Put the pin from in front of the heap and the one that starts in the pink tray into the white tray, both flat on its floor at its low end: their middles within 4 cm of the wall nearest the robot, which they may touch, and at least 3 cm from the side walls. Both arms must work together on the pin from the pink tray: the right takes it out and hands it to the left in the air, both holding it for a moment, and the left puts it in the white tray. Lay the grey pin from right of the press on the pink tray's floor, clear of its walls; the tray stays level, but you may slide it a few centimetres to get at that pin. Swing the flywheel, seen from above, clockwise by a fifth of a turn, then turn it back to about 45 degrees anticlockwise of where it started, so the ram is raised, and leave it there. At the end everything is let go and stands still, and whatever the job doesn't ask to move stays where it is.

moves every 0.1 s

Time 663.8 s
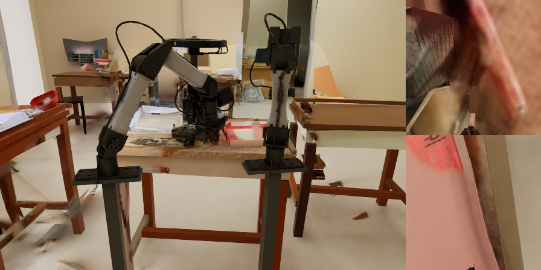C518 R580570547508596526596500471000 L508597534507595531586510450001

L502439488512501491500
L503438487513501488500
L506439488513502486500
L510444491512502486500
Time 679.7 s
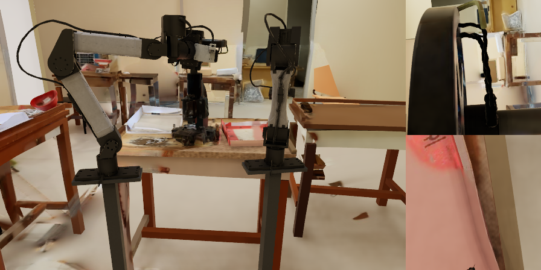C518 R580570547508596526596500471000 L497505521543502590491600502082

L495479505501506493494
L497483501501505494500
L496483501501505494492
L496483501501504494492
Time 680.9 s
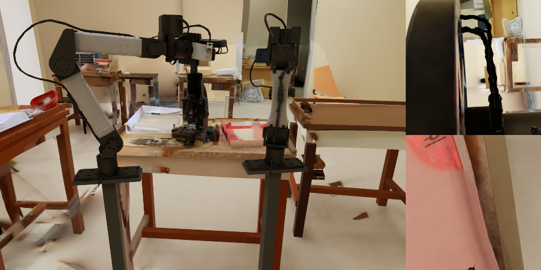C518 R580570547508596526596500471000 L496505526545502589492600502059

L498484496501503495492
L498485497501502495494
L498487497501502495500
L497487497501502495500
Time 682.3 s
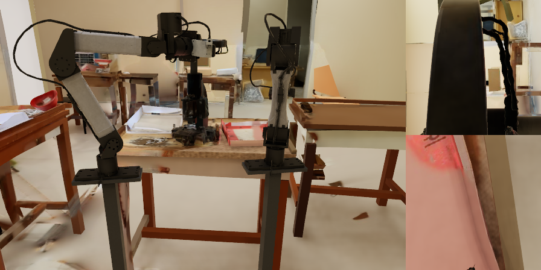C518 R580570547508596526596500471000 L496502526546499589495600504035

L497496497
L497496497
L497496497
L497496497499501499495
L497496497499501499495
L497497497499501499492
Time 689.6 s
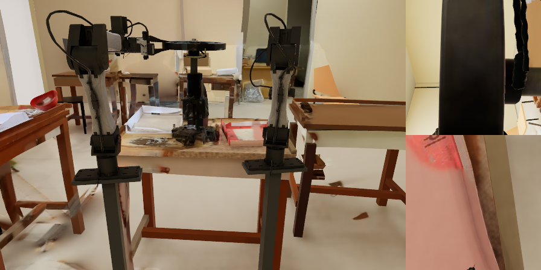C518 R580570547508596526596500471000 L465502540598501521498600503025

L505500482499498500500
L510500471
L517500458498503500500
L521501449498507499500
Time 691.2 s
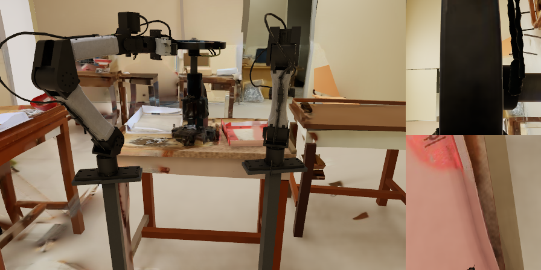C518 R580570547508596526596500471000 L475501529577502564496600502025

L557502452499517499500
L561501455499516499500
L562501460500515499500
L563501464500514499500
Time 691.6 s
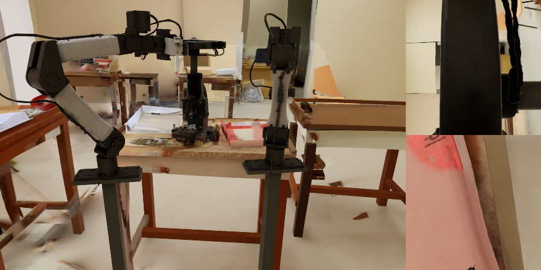C518 R580570547508596526596500471000 L480501527568502573495600502025

L566499466501514498500
L568497468502514498500
L571496471502514498500
L573496476502513497500
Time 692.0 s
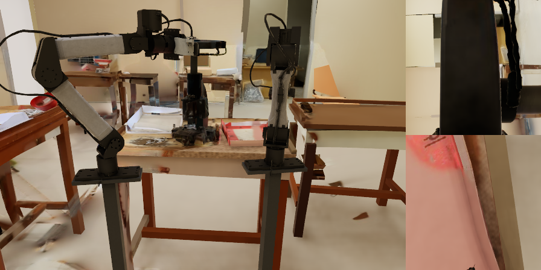C518 R580570547508596526596500471000 L486501525556502583495600501025

L574496480503512497500
L573495485503510497500
L571495489504508497500
L569495494504505497500
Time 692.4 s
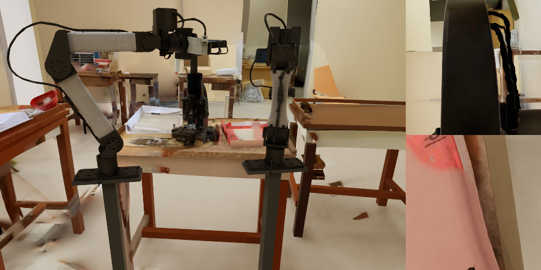C518 R580570547508596526596500471000 L495501525549503587495600499026

L566494498505503497500
L563494501505502497500
L560494505505501497500
L557494508505500497500
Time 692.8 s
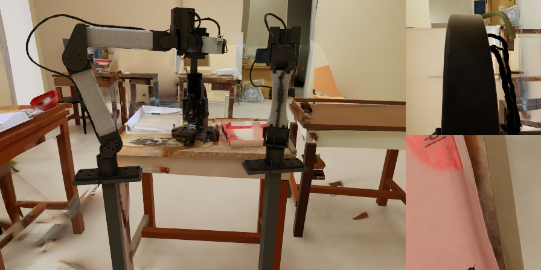C518 R580570547508596526596500471000 L502501527539503592495600499026

L554494510505498497500
L551494513505497498500
L549497515505497499500
L547499517505497499500
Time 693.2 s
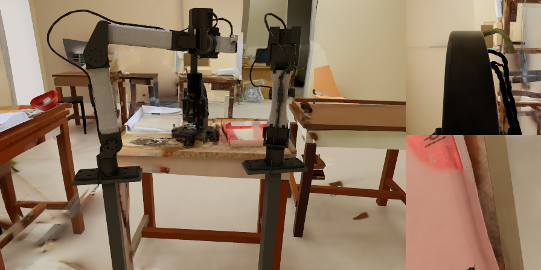C518 R580570547508596526596500471000 L509500532524502597496600499026

L546499518505498500500
L545499521504497500500
L543499523504497500500
L541499524504497500500
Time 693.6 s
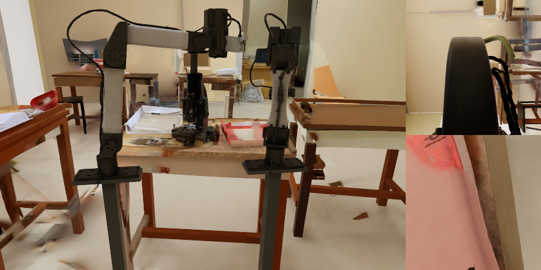C518 R580570547508596526596500471000 L514499538504500600497600500025

L539499526504498501500
L537500523504502501500
L534500520504506501500
L532501515503510502500
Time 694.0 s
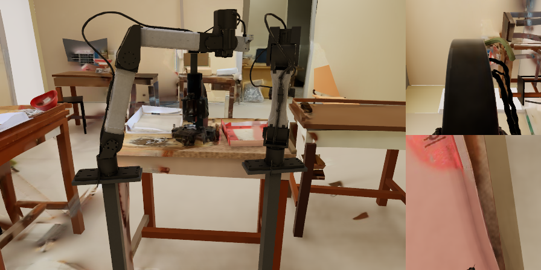C518 R580570547508596526596500471000 L516499541493499600497600500025

L530501512503511502500
L523501509503509502500
L518501507503506502500
L514501505503505501500
L511501504503503501500
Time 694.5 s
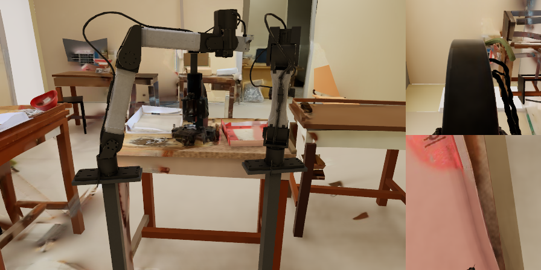C518 R580570547508596526596500471000 L516499541492499600497600501025

L511501504503503501500
L508501503503502501500
L505501502503501501500
L503501501503499501500
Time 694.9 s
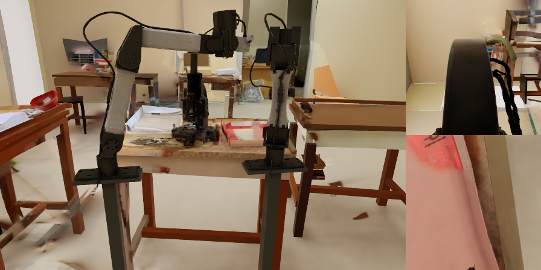C518 R580570547508596526596500471000 L516499541492498600497600502025

L500501500502498501500
L499501499502498501500
hold
hold
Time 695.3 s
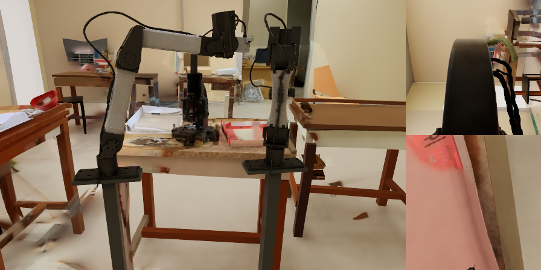C518 R580570547508596526596500471000 L516499541491497600497600503025

hold
hold
hold
hold
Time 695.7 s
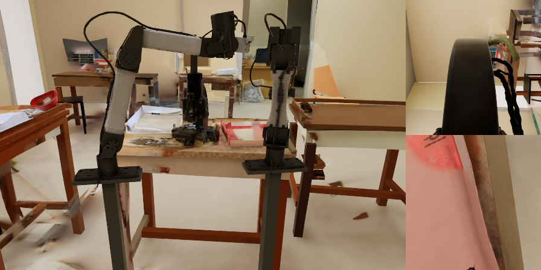C518 R580570547508596526596500471000 L516499541491496600497600504025

hold
hold
hold
hold
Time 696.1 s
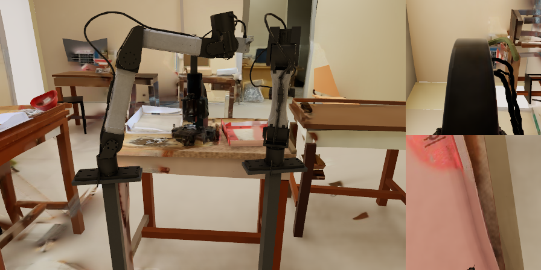C518 R580570547508596526596500471000 L516499541491496600496600504025

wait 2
L500500500
hold
L499499501499500500514
L499499501499500499513
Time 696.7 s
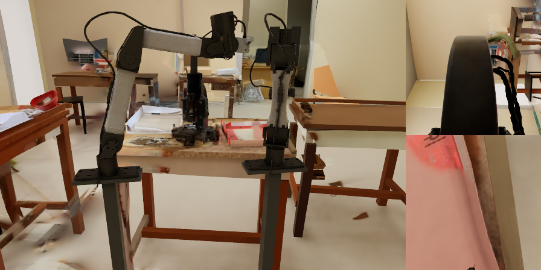C518 R580570547508596526596500471000 L515499541490496599496600504033

L500498500500501499528
L502497500500503498520
L510497494500506498523
L517498487500508499513
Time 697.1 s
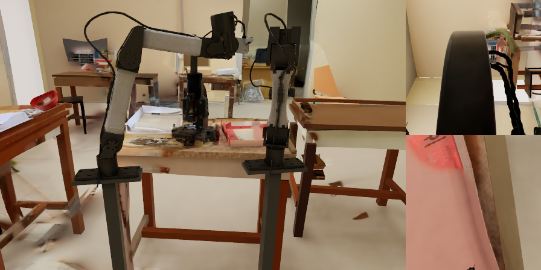C518 R580570547508596526596500471000 L515499541489496599495600503066

L524500480500511499517
L530501474500513500511
L523504467500516500510
L513507464499518500505
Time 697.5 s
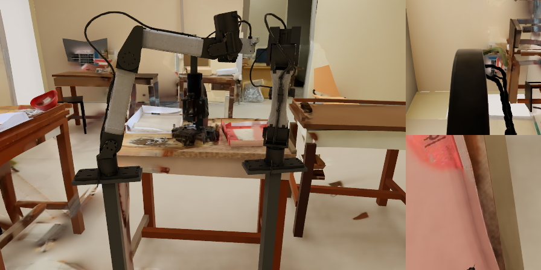C518 R580570547508596526596500471000 L521501533497497600493600503082

L493510456499522500500
L477503449500526496500
L467499447499528494500
L467498448498528492500
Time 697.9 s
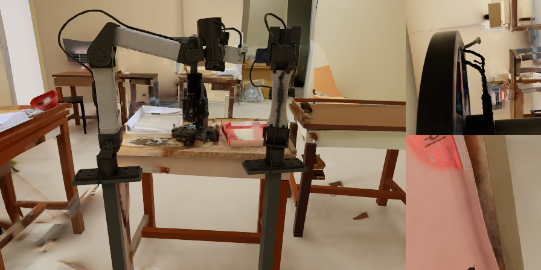C518 R580570547508596526596500471000 L513506520514498599489599504083

L470507460493525494500
L473519469488523499500
L473529481482519504500
L471538487478517507500
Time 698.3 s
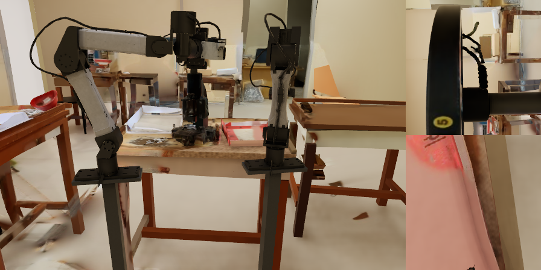C518 R580570547508596526596500471000 L498505510532504595494600498083

L469546491474515510500
L466547492472514510500
L465541494473511508500
L465535492474510506500
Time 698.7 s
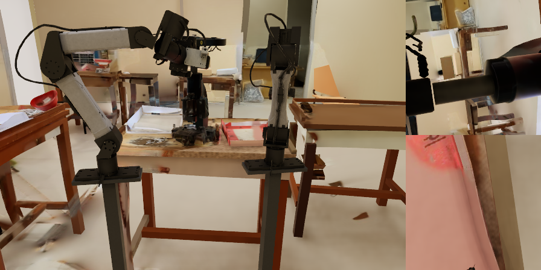C518 R580570547508596526596500471000 L488516509539526588482596479083

L474527491478508503500
L482521491482507502500
L491514490486505500500
L495509491489504498500
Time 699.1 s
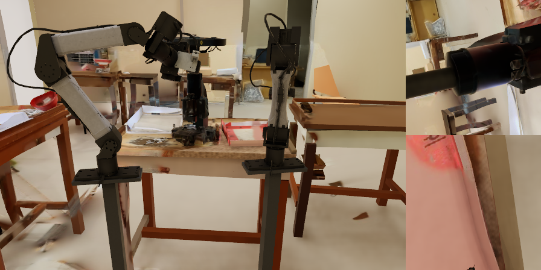C518 R580570547508596526596500471000 L483521509541539583476592469083

L496503493491503496500
L496501494493502495500
L496500495494501495500
L496499495494501495500
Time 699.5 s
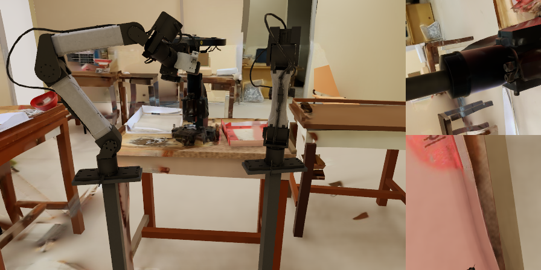C518 R580570547508596526596500471000 L483522508541540582474591468083

L496499495494501495500
L496499495494501495500
L496499495494501495500
L496499495494501495500
L496498496495500495500
L498498497497500497500
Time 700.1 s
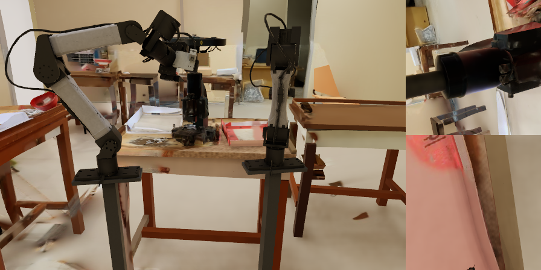C518 R580570547508596526596500471000 L482522507543542580477591464083

hold
hold
hold
hold
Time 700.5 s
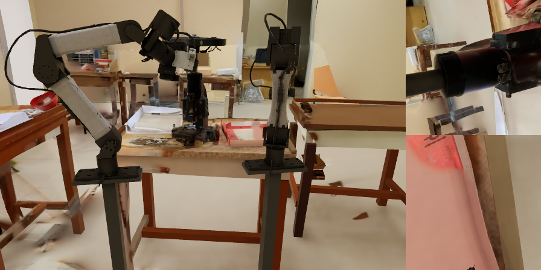C518 R580570547508596526596500471000 L482522507543543580478590464083

hold
R500500500500500501507
R500500500500500500507
R500500500500500500507
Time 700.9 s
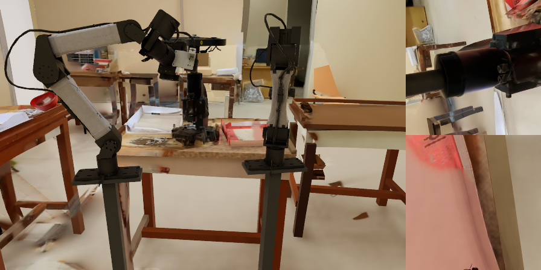C518 R580570547508596526596500471003 L482522507543543579478590463083

hold
hold
hold
R500500500500500501516
R500500500500500500516
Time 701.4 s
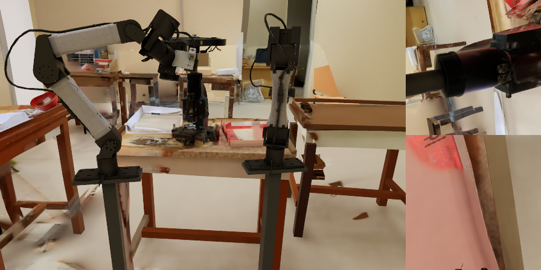C518 R580570547508596526596500471015 L482522507543543579478590463083

R500500501500500500508
hold
hold
hold
R500500500500500500521
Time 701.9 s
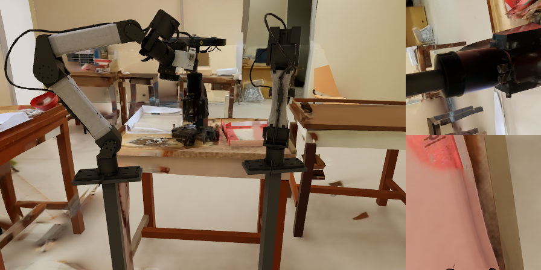C518 R580570547508596526596500471024 L482522507543543579478590463083

R500500500500500500521
R500500500500500500510
hold
hold
hold
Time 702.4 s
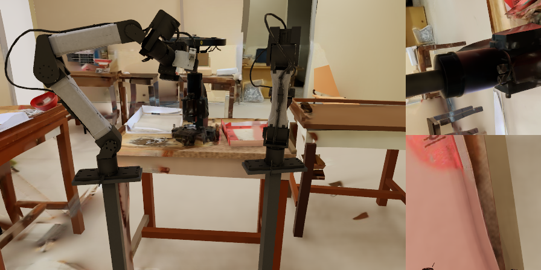C518 R580570547508596526596500471039 L482522507543543579478590463083

R500500500500500500520
R500500500500500500520
R500500500500500500511
hold
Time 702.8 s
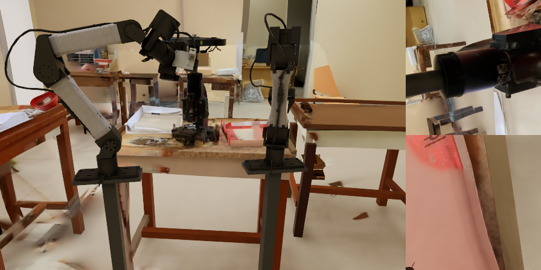C518 R580570547508596526596500471059 L482522507543543579478590463083

hold
hold
R500500500500500500516
R500500500500500500516
R500500500500500500508
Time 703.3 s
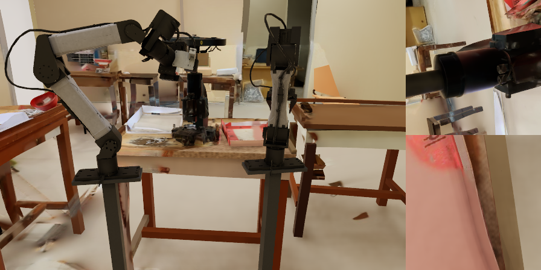C518 R580570547508596526596500471074 L482522507543543579478590463083

hold
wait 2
R500500500500500500505
R500500500500500500505
hold
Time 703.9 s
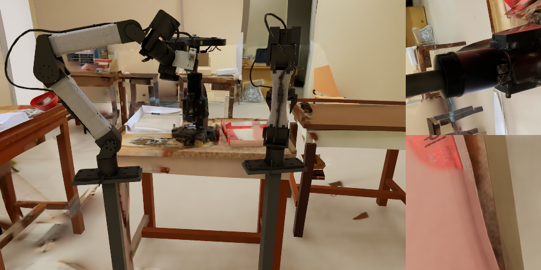C518 R580570547508596526596500471078 L482522507543543579478590463083

hold
hold
hold
hold
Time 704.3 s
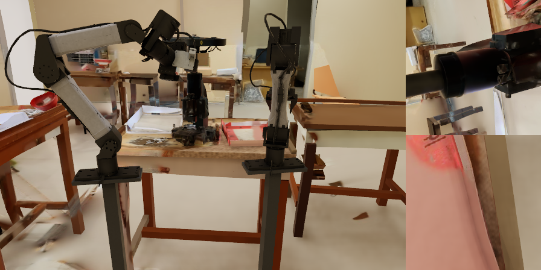C518 R580570547508596526596500471078 L482522507543543579478590463083

hold
hold
hold
hold
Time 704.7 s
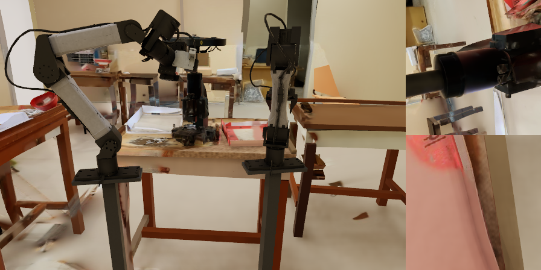C518 R580570547508596526596500471078 L482522507543543579478590463083

hold
hold
hold
hold
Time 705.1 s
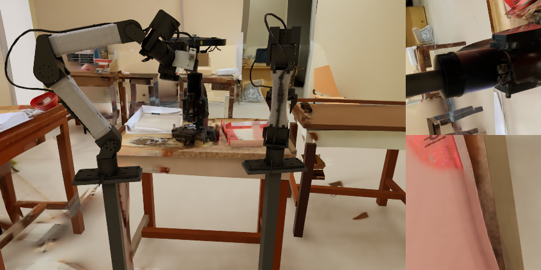C518 R580570547508596526596500471078 L482522507543543579478590463083

done
